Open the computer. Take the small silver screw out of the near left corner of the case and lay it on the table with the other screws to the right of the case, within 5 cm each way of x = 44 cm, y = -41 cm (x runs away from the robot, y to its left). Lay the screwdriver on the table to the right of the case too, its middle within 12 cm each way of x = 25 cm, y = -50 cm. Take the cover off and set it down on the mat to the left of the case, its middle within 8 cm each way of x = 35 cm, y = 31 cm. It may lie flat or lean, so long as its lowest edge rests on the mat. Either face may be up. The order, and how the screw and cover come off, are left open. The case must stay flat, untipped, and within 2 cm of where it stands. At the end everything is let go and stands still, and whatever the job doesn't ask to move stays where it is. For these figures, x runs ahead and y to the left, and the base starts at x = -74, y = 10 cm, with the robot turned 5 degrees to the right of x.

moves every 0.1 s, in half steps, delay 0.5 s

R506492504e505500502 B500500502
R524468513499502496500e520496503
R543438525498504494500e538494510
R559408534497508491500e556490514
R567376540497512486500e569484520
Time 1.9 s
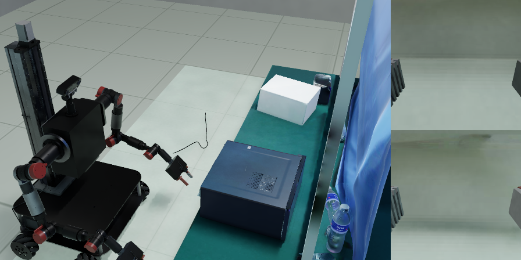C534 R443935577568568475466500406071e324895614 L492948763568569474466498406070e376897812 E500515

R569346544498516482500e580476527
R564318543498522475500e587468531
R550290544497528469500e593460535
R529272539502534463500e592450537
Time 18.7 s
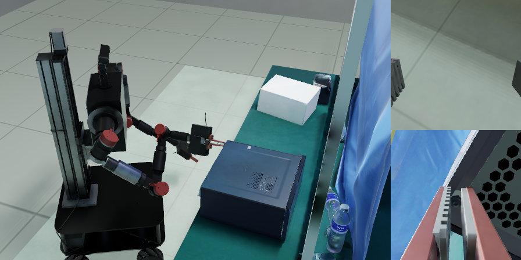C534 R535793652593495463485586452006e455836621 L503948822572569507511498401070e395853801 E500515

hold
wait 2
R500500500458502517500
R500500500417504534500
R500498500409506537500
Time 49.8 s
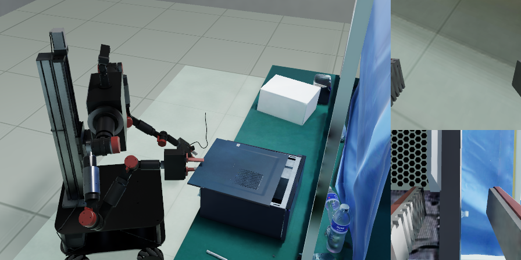C534 R509792610600501503501400501040e400820554 L504948822572569507512498401070e395853801 E500515

R503498492501502494500e480520518
R503500492501502494500e477520521
R501502492501502494500
R503500494499502494500
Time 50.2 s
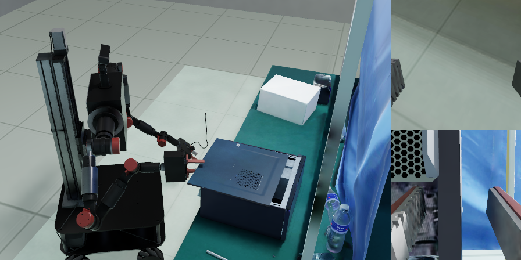C534 R510792608600496501496400501040e395824557 L504948822572569507512498401070e395853801 E500515

R503500492499502494500
R503500492501502492500
R503500494501502494500
R501500494500502496500
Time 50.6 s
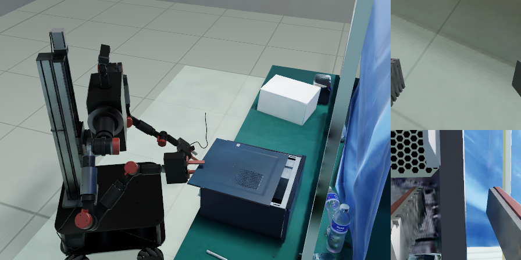C534 R510792607600492499492400501040e392827560 L504948822572569507512498401070e395853801 E500515

R500500498500502498460
R500500500500500500460
R500498500500500500470
R500502502500500500482
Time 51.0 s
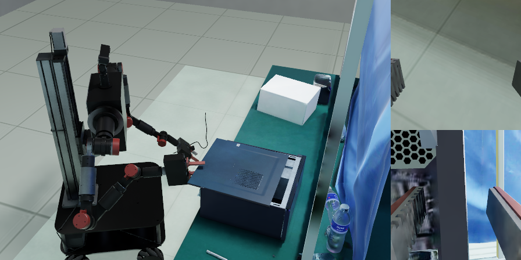C534 R511792605599486498486401501040e389829563 L504948822572569507512498401070e395853801 E500515

R500500500502500500486
R500498500502500500486
R500500500502500500486
hold
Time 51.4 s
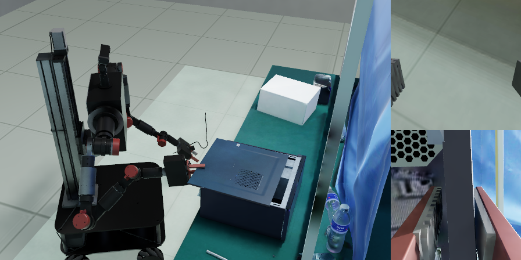C534 R511792605599485497485401501016e388830564 L504948822572569507512498401070e395853801 E500515

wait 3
R502484500498498498490e506496497
R504448499495498493490e526492487
R504412500491496489490e545486481
R497390506486494484490e553482478
R491396509486494484490e547480480
R491428509489496491490e534484486
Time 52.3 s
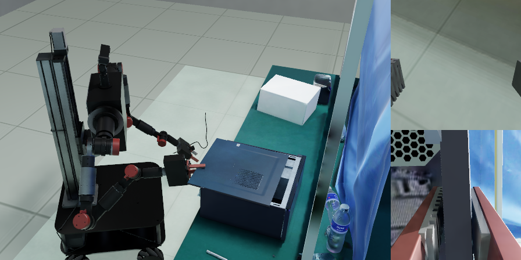C534 R511792605599485497485401502015e389830564 L504948822572569507512498401070e395853801 E500515

R496470503493498495490e515494494
R498492502494500497490
R500496502
R500496502
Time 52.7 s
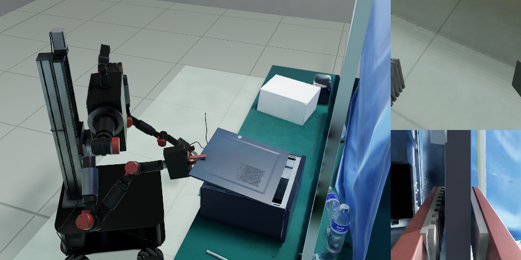C534 R512775605598479501479402505014e396828561 L504948822572569507511498401070e395853801 E500515

R498496502
R498496500
hold
hold
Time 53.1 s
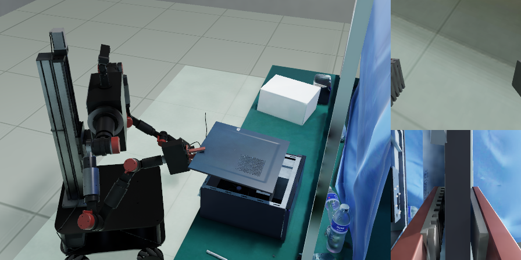C534 R511769605597476503476403507014e399826559 L504948822572569507511498401070e395853801 E500515

hold
hold
R506502501e509510509
R522510505504504499490e526536531
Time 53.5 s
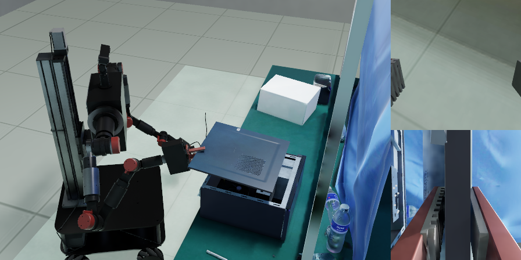C534 R511769605597476503476403509014e399826559 L504948822572569507511498401070e395853801 E500515

R542520517508504497490e551562563
R557522545506500497490e571574591
R562514584502496496490e590568610
R562498620501492494490e602554621
R550480639497488492490e595534614
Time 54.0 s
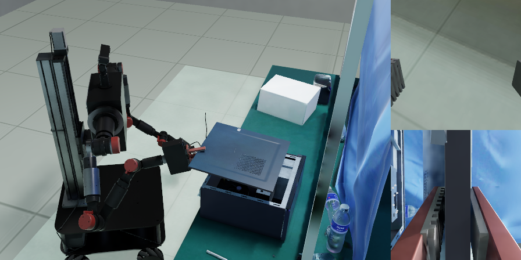C534 R512770606597475502475404509014e402829562 L504948822572569507511498401070e395853801 E500515

R531470629493486491490e575516594
R514474584495490493490e546504556
R504488533e517500522
R501498504
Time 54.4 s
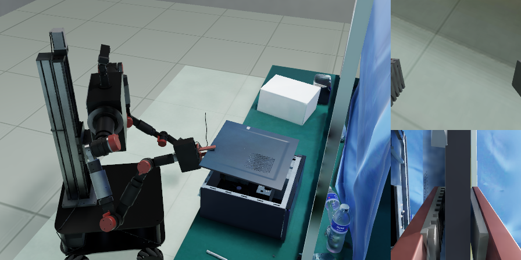C534 R524774618596473502473404507014e416842580 L504948822572569507511498401070e395853801 E500515

hold
hold
hold
R512502514504500500490e512500518
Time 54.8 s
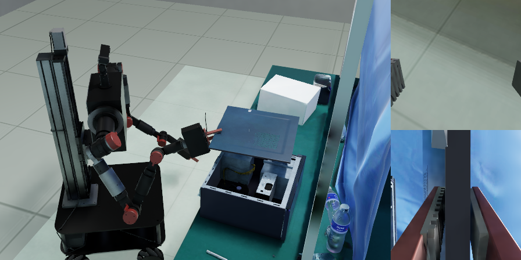C534 R531769641594469511468406508014e431846597 L504948822572569507512498401070e395853801 E500515

R546508550509500505490e544494552
R574506602511496509490e580482589
R577490646507494507490e596464608
R558468672504494500490e595448614
R534452655498498496490e579442598
R510462602495498495490e545460562
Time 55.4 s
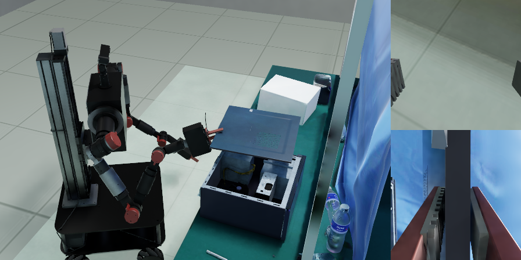C534 R534770643595469509469405507014e434845601 L504948822572569507511498401070e395853801 E500515

R501484538e515484522
R501496508
hold
hold
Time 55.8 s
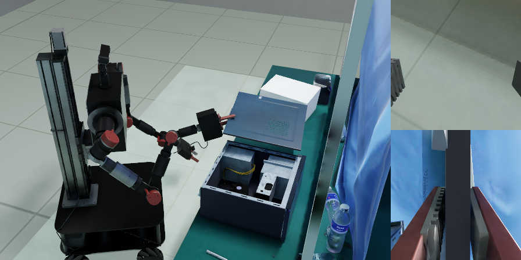C534 R548768673596472511472404501014e450839620 L504948822572569507511498401070e395853801 E500515

hold
R508510503502500502490e498502504
R531540514503502506490e494502513
R553576525504504515490e493502523
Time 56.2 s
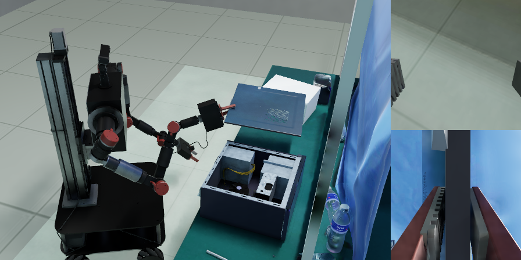C534 R549764683595471513470405503014e456834628 L504948823572569507512498401070e395853801 E500515

R564606536503504521490e492502531
R563624544501504520490e490502535
R556634549500504520490e487502537
R543626544498502518490e488502535
R528596534499500512490e489502527
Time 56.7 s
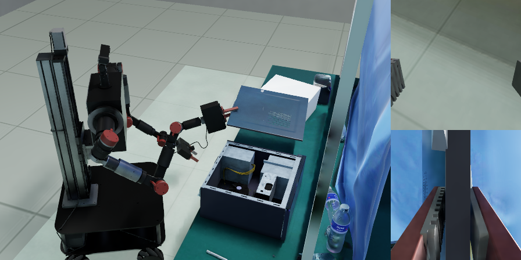C534 R553770685596474511474403502014e455835630 L504948822572569507512498401070e395853801 E500515

R515558522499500508490e494500517
R503520508e499498508
hold
hold
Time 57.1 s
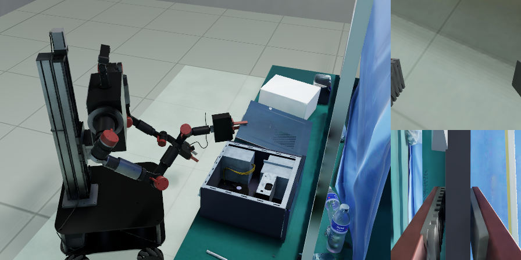C534 R566797694599489508489401501014e453835637 L504948822572569507512498401070e395853801 E500515

hold
hold
R500500500500500500514
R500500500500500500506
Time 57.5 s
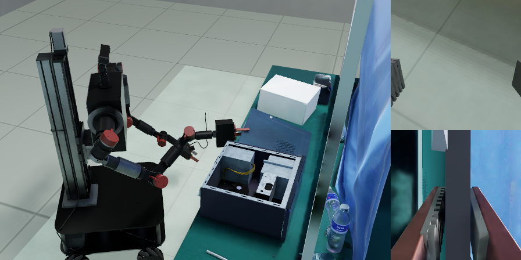C534 R568808697600494508494400502014e452835640 L504948822572569507512498401070e395853801 E500515

hold
hold
hold
hold
hold
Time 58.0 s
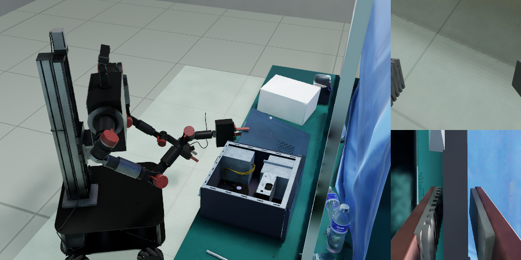C534 R568807698599494508494400502020e452835640 L504948822572569507512498401070e395853801 E500515

R494510503505502511508
R485518504509502521508
R485514506510500517500
R489516505510500517510
R492522501511500524510
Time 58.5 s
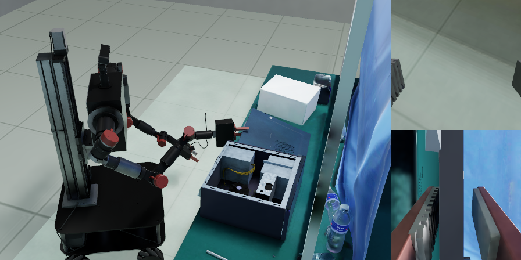C534 R568807698599494508494400502021e452835640 L504948822572569507512498401070e395853801 E500515

R496514501508500517500
R498512504508502515510
R496516501510502517510
R496516501508500517500
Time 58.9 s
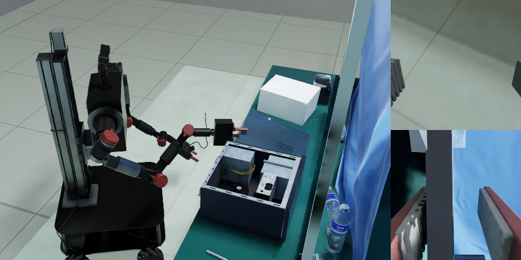C534 R566811698600506507506400496031e451835643 L504948822572569507512498401070e395853801 E500515

R498510502505500511500
R500508502505500511510
R500512500506500513510
R498510502507500511500e496494518
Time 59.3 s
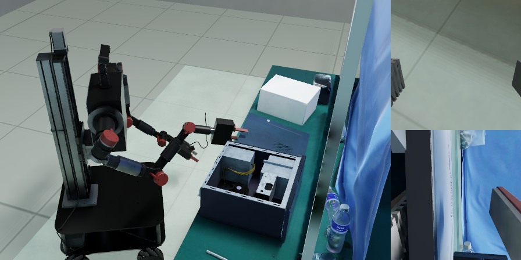C534 R565815698598520507520403490046e452833645 L504948822572569507512498401070e395853801 E500515

R498510502505500511500e494494519
R500510500505500511500
R500504502503500506500
R500504502503500504500
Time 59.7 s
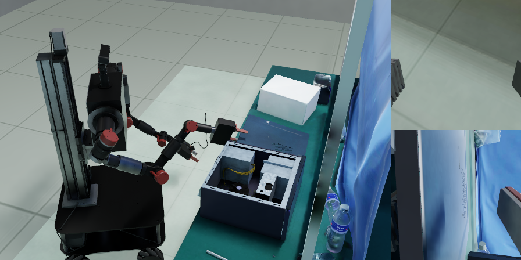C534 R564817698595529507530406486056e453831648 L504948822572569507512498401070e395853801 E500515

R498506500503500504500
R498508500503500504500
R500508502503500506500
R500508502503500506500e494496515
